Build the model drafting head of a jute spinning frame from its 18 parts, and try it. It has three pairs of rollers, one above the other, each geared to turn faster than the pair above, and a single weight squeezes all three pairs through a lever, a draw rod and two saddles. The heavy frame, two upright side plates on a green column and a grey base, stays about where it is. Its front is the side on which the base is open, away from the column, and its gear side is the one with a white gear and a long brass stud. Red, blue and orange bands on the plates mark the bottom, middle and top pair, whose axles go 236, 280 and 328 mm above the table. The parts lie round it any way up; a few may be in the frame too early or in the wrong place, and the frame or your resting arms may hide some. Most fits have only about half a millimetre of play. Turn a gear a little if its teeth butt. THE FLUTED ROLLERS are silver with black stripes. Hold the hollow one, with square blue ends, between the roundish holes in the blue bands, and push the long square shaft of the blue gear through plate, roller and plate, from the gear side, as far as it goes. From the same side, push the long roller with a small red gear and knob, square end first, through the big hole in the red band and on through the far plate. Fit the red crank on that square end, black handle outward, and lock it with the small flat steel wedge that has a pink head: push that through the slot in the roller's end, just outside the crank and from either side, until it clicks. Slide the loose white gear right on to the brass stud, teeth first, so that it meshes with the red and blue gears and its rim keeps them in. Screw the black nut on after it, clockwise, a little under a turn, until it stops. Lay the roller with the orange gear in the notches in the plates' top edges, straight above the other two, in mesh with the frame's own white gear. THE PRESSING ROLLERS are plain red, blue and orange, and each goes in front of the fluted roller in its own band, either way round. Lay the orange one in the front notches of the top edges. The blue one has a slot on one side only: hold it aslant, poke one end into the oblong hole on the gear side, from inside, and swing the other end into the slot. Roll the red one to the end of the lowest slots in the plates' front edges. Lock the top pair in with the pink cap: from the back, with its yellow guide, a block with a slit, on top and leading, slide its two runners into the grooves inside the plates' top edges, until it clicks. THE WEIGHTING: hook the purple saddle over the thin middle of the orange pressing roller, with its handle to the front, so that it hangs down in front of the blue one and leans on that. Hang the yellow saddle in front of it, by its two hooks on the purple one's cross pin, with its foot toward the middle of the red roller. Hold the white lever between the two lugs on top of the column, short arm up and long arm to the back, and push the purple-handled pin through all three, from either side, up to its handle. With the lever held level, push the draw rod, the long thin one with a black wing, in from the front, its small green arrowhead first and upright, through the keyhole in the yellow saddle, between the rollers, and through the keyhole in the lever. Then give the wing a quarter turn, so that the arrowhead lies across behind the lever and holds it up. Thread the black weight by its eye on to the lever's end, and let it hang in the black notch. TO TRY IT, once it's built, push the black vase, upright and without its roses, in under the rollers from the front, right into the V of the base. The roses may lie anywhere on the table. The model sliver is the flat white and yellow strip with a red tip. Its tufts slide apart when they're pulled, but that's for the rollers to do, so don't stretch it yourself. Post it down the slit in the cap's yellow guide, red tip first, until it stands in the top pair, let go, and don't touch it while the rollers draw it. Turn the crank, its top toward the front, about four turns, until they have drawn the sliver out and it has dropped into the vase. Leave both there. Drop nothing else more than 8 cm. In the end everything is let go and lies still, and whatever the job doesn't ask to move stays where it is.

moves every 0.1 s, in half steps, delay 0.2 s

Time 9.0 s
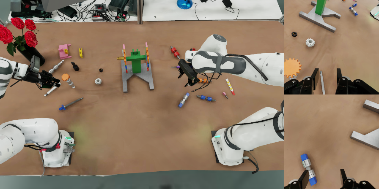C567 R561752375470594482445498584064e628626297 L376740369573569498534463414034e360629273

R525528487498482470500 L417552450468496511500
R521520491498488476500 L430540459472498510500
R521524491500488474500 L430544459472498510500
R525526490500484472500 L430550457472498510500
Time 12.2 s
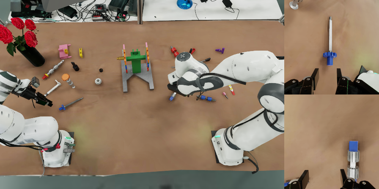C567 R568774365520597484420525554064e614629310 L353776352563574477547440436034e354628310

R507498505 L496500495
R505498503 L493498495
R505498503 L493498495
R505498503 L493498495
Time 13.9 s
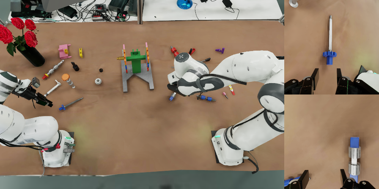C567 R569773366523596486421527555064e614629310 L352776351563574476548439437034e354628311

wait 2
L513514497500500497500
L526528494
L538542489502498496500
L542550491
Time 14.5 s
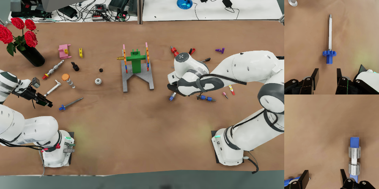C567 R569773366523596486421527555064e614629310 L353777350563574475547439437034e354629311

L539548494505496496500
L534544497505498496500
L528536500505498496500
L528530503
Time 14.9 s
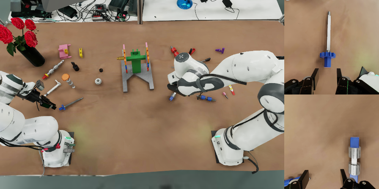C567 R569773366523596486421527555064e614629310 L357782348563573475548438438034e354629315

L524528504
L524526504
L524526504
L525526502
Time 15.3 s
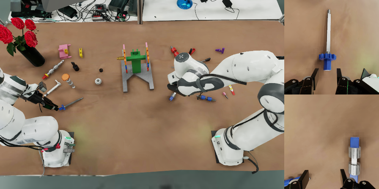C567 R569773366523596486421527555064e614629310 L359785347564573475547437438034e354630318

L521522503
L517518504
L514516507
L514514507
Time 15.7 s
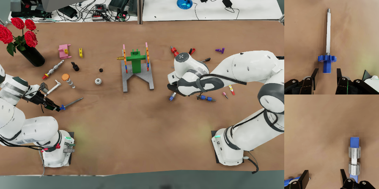C567 R569773366523596486421527555064e614629310 L361787347564573475547437438034e354631320

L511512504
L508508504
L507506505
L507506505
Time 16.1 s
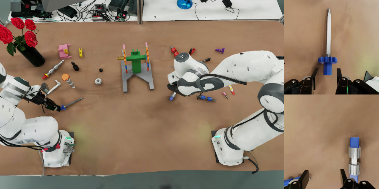C567 R569773366523596486421527555064e614629310 L362788347564573475547438437034e354631321

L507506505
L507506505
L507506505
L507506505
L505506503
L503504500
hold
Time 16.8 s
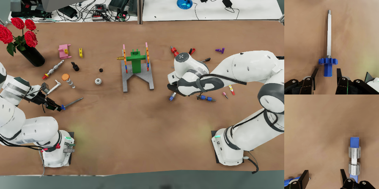C567 R569773366523596486421527555064e614629310 L363788348564573477547438437034e354631321

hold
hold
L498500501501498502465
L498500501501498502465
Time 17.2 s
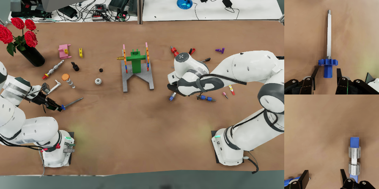C567 R569773366523596486421527555064e614629310 L363788348564573476547438437034e354631321

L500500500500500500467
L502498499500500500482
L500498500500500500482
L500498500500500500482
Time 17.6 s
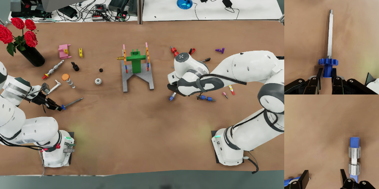C567 R569773366523596486421527555064e614629310 L363789348564573477547439437017e354631321

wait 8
R489498512500500503500
R479496522501500504500
R462492539505500509500
R455494546506502511500
R460500539505502509500
R460506536506502511500
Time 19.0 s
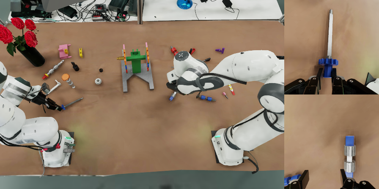C567 R565771370520597488421524556064e614629311 L363788348564573477547439437017e354631321

R460510533505502512500
R463510531505502512500
R466510528503502510500
R470510523503502510500
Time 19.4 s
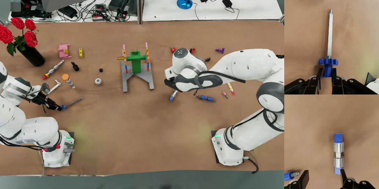C567 R561770374517598491420519557064e613629312 L363788348564573477547439437017e354631321

R473516517503502510500
R477524514501502510500
R481528511501502510500
R482532510501502510500
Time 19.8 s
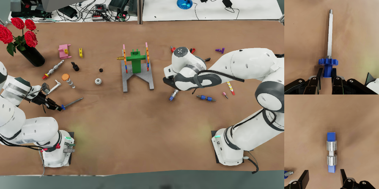C567 R559770377514599494419515557064e613630313 L363788348564573477547439437017e354631321

R482528507499502508500
R487522503499502508500
R488516502499502506500
R488512502499502506500
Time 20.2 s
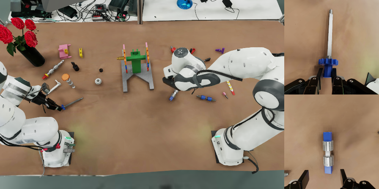C567 R558772378512599494419514557064e612630314 L362788348564573477547439437017e354631321

R490512501499502506500
R490512501499502506500
R490512501499502506500
R490512501499502506500
R490512501499502506500
R490512498
R495510497
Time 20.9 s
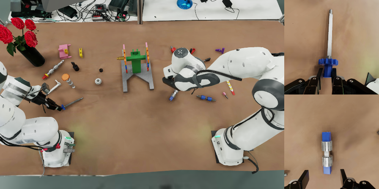C567 R557773379511599495419512558064e611631315 L362788348564573477547439437017e354631321

R497506497
hold
hold
hold
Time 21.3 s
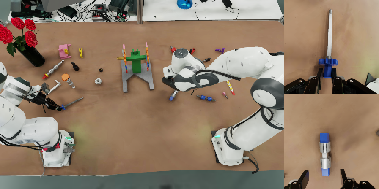C567 R557774379510599494420512558064e611631316 L362788348564573477547439437017e354631321

hold
hold
hold
R503520497
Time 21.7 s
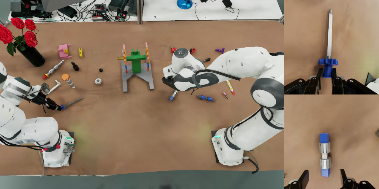C567 R556774378510599494419512558064e611631316 L362788348564573477547439437017e354631321

R506540495
R508556494
R509560495
R509554498
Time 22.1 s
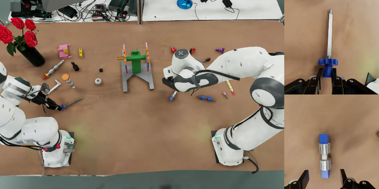C567 R557777378509599494419511558064e610632317 L362788348564573477548439437017e354631321

R507544502
R507536505
R508528506
R508522506
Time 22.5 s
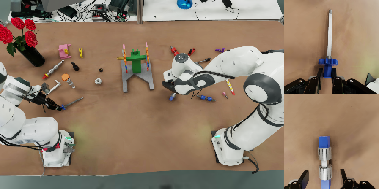C567 R557785376508599492419511558064e607634321 L363788348564573477548439437017e354631321

R509520508505498496500
R509520508505498496500
R511522507503500495500
R511518507503500495500
